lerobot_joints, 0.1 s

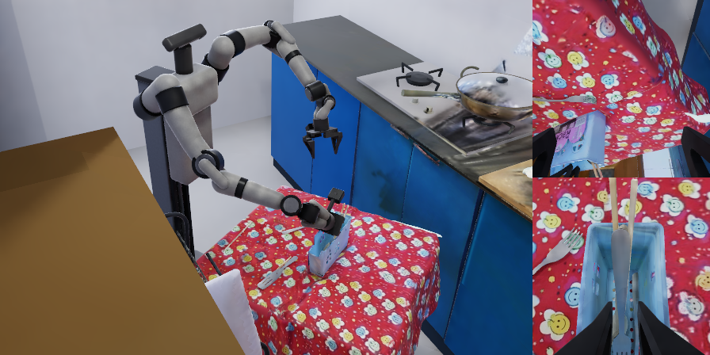R joints -37 4 -25 -51 -14 1 -71, 571 30 113, -3 72 -69, 100 5 0, 19. L joints -59 81 -74 -110 -118 -37 14, 374 305 184, 30 -21 -93, 57 82 0, 89. Camera 1190 -1269 1278, -47 68 -56, 82 57 0
{"right_j1.pos": -37.5, "right_j2.pos": 3.9, "right_j3.pos": -25.5, "right_j4.pos": -50.6, "right_j5.pos": -13.7, "right_j6.pos": 1.2, "right_j7.pos": -71.5, "right_grip.pos": 21, "left_j1.pos": -59.2, "left_j2.pos": 80.6, "left_j3.pos": -73.7, "left_j4.pos": -110.4, "left_j5.pos": -118.4, "left_j6.pos": -37.2, "left_j7.pos": 13.5, "left_grip.pos": 99}

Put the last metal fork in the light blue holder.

{"right_j1.pos": -38.4, "right_j2.pos": 9.5, "right_j3.pos": -29.1, "right_j4.pos": -58.3, "right_j5.pos": -8.7, "right_j6.pos": 5.2, "right_j7.pos": -72.3, "right_grip.pos": 21, "left_j1.pos": -59.2, "left_j2.pos": 80.6, "left_j3.pos": -73.7, "left_j4.pos": -110.4, "left_j5.pos": -118.4, "left_j6.pos": -37.2, "left_j7.pos": 13.5, "left_grip.pos": 99}
